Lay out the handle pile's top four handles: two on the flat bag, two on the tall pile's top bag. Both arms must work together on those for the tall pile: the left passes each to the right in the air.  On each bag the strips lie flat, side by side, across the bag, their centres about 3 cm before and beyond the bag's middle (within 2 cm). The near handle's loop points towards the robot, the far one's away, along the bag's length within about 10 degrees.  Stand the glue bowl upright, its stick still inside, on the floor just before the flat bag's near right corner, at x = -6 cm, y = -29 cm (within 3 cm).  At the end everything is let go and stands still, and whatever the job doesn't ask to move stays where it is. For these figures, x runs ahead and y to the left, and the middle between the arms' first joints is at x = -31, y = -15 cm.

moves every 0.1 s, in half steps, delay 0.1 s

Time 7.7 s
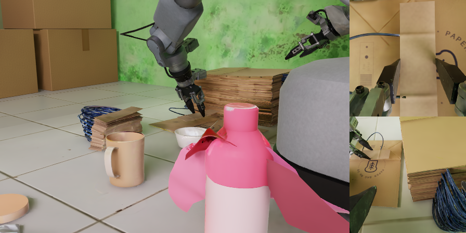C513 R592525550442560555568499574101e701447454 L523574559535586537567505426043e514471450

L489534502
L491516501
L491502507
L493498508e489492507
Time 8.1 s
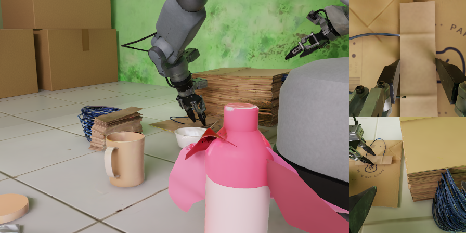C513 R592525550442560555568499574101e701447454 L523581558535586536568504426043e517470455

L495496507e490492505
L490498503
L490496505
L490496505
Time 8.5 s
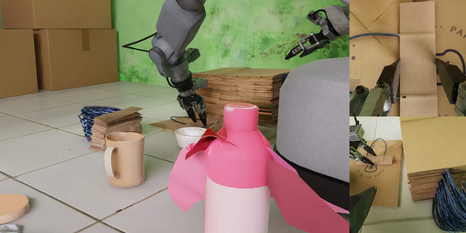C513 R592525550442560555568499574101e701447454 L523581559535586536567504426043e516470456

L492496504
L495498502
hold
hold
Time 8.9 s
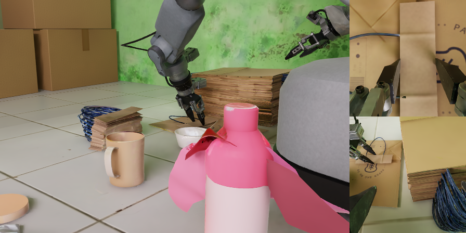C513 R592525550442560555568499574101e701447454 L522580559534587537567505426043e516469456

hold
hold
L500500500500502500518
L500500500500502500518
L502500501500500500513
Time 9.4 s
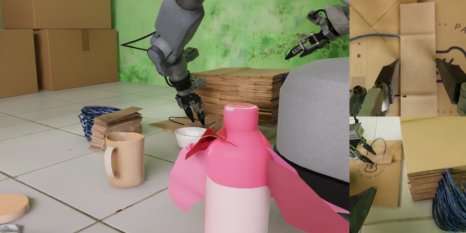C513 R592525550442560555568499574101e701447454 L522580559534587537567505426051e516469456

L504500499
L504500499
L503502499
L503502497
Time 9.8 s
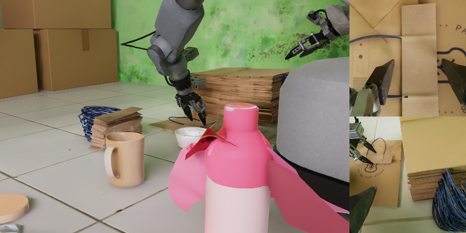C513 R592525550442560555568499574101e701447454 L522580560534587537567505426059e515469456

L501492496
L501482496
L487462489502512507500
L479444482505524515500
L464438470508542524500
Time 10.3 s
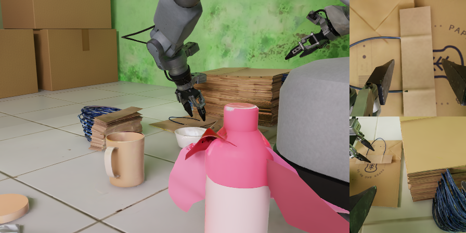C513 R592525550442560555568499574101e701447454 L521575558533588535563508422059e512468452

L458436462510556531500
L445438459510562538500
L442438460508566537500
L445444457507570534500
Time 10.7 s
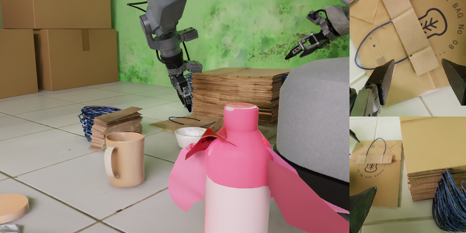C513 R592525550442560555568499574101e701447454 L511564548525593528523522405059e500462443

L441448456505570534500
L441456451501570532500
L442458454501570532500
L438462454498570529500
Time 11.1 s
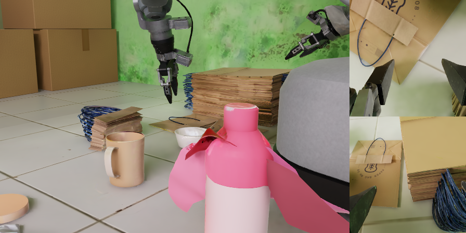C513 R592525550442560555568499574101e701447454 L499555538515597520467524409059e489452438

L440464453497572527500
L440468455495572526500
L441474451491570524500e455420501
L442478454490572522500e439360540
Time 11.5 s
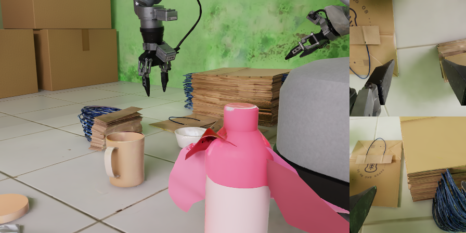C513 R592525550442560555568499574101e701447454 L487549528504599511421510439059e481440436

L431478448488574523500
L420482438483576524500e469340574
L423486436479574522500e489374566
L427490442478574520500
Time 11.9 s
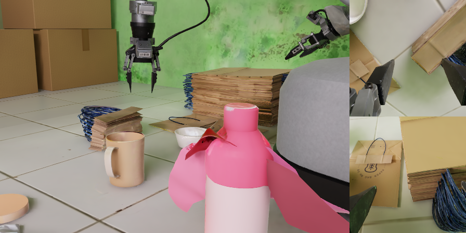C513 R592525550442560555568499574101e701447454 L475547518493600503401494489059e473414446

L433494442478570515500
L442498450479562512500e516438557
L445498457480558510500e523438568
L452496468484542509500
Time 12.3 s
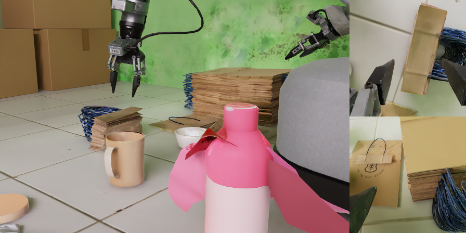C513 R592525550442560555568499574101e701447454 L464547507483598495409487540059e474400456

L466496475489524507500
L486498491497512503500e511484523
L495496502e509486518
L495494502
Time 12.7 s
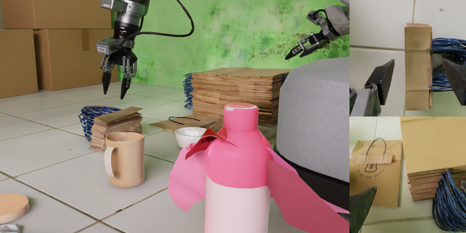C513 R592525550442560555568499574101e701447454 L459547503479597492418487555059e477396462

L495496502
L497496503
L497496503
hold
hold
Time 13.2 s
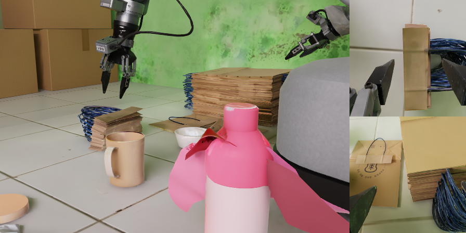C513 R592525550442560555568499574101e701447454 L459546503478597492418486555059e478395463

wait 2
L505520510
L510540520
L517558525e527548550
L517564525e534552554
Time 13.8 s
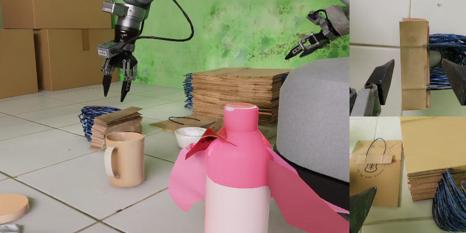C513 R592525550442560555568499574101e701447454 L460551507479597492418486555059e479399467

L506552519
L503542510
L502528505
L508520503
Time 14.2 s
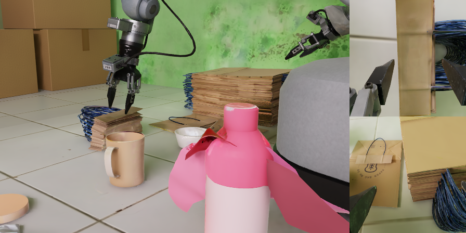C513 R592525550442560555568499574101e701447454 L461559511478597492418486555059e484406474

L506512500
L507508498e507506511
L507506498e507504509
L501504496
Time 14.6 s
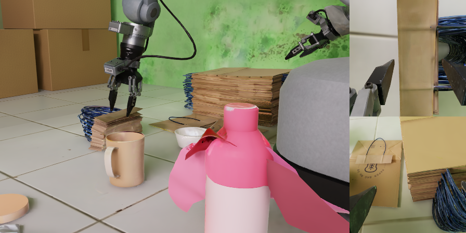C513 R592525550442560555568499574101e701447454 L462561512479597492418486555059e485407475

hold
hold
L499502497497500501473
L501502498497500501473
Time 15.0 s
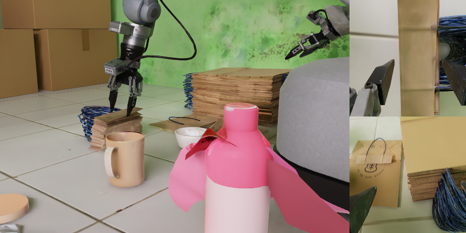C513 R592525550442560555568499574101e701447454 L462561511478597492418486555055e485408475

L504504499500500500481
L504504495500500500490
L504502495498500499490
L503502499498500499490
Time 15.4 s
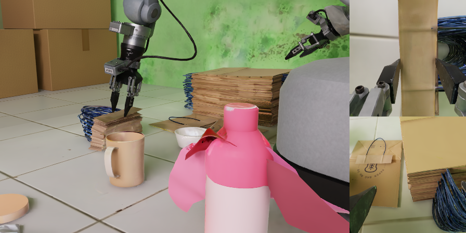C513 R592525550442560555568499574101e701447454 L462561511478597492418486556043e485407476

L500480500
L500460500
L494444504
L492442506
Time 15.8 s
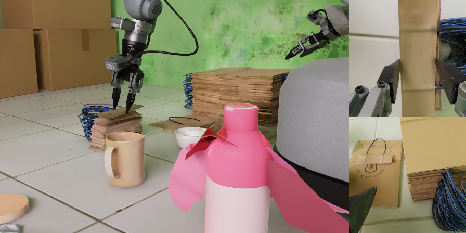C513 R592525550442560555568499574101e701447454 L463557511478597490418487556043e485404475

L494464504
L494486504e502482505
L497496501
L494492504
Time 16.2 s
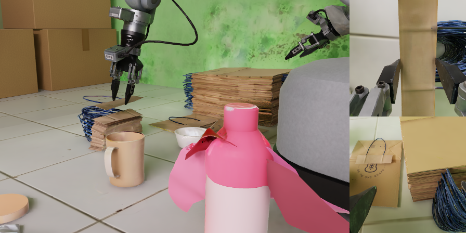C513 R592525550442560555568499574101e701447454 L463553510479597490418487555043e484399475

L495492507
L495494507
L496496505
L497496503
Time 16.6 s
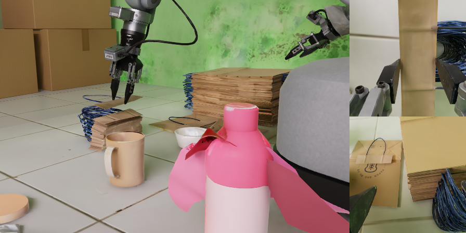C513 R592525550442560555568499574101e701447454 L462552511478597491418487556043e484399475

L497498503
L500500500
hold
hold
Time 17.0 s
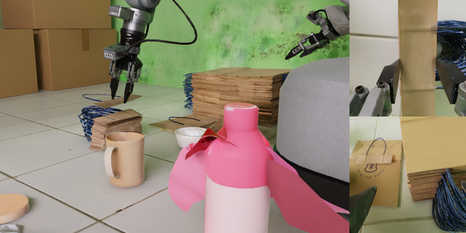C513 R592525550442560555568499574101e701447454 L462552511478597491418486556043e484398475

hold
L508498503501490498490
L516496508501482498490
L531492520502464501490
L547494523500448500490
L562496528499438496490e520516528
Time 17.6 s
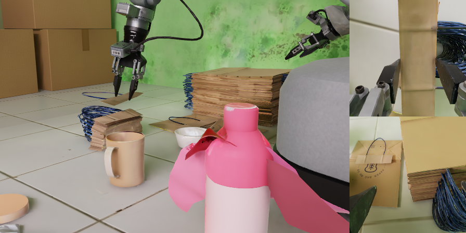C513 R592525550442560555568499574101e701447454 L466550513480597486408486537043e485399476

L564496534501432498490e536504549
L557494537499432502490
L552496533500432500490
L550500533500432500490
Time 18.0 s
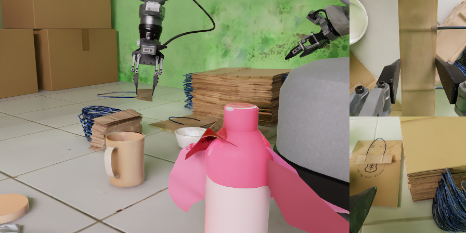C513 R592525550442560555568499574101e701447454 L481548520492597479402489486043e491401483

L554506528498432499490
L561510530501430498490
L563512533500430500490e493538489
L561514530500432500490e487548478
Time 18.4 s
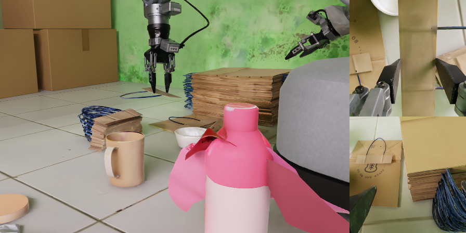C513 R592525550442560555568499574101e701447454 L492548526503597478422489438043e494404486

L571518532502428494490
L568520529501428496490
L564524529501430498490
L567528526501430498490e487552470
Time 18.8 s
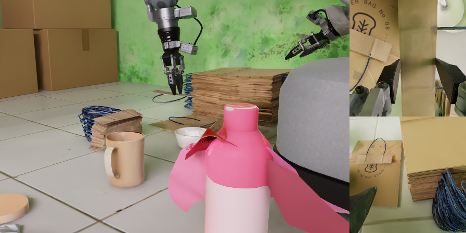C513 R592525550442560555568499574101e701447454 L505551534515598484465490407043e492412483

L568530524501430498490e485558465
L576532525502428494490
L577532529504430495490
L572538525501430496490
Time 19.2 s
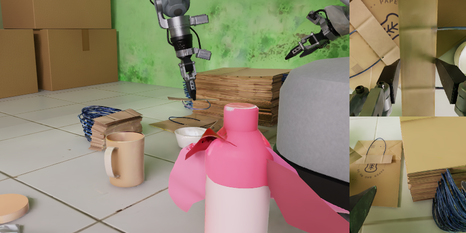C513 R592525550442560555568499574101e701447454 L518557541520598496517492402043e491422479

L570540523501430498490
L562548518501444498490e518578473
L555554513501456496490e526580475
L531564507499470496490
